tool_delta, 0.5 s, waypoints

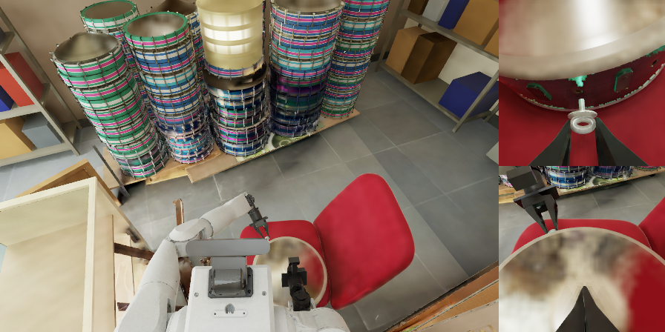R 145 1150 401, -6 52 85, 100 -1 8, 0. L 49 1264 586, 42 55 -72, -90 18 -39, 23. Camera 1763, -2 76 65, 100 3 0

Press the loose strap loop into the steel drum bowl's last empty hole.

R495500501500498500500 L503498505499500501477
